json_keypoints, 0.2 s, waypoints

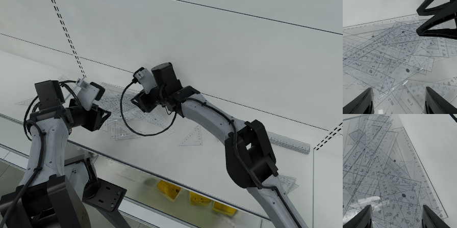R 339 307 63, 15 81 -56, 97 -24 -9, 49. L 213 373 106, 75 -11 -65, -14 -99 1, 50. Camera -122 -1 725, 54 21 -82, 37 -93 0
{"right": {"points": [320.9, 209.6, 130.6, 305.4, 315.4, 66.3, 371.8, 299.1, 60.2]}, "left": {"points": [123.4, 386.0, 184.2, 208.5, 338.1, 106.3, 218.4, 407.1, 105.8]}}

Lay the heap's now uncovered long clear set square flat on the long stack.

{"right": {"points": [320.8, 208.3, 114.5, 304.1, 312.9, 48.4, 370.6, 296.4, 41.4]}, "left": {"points": [123.4, 386.0, 184.1, 208.5, 337.5, 106.2, 218.4, 407.6, 105.6]}}
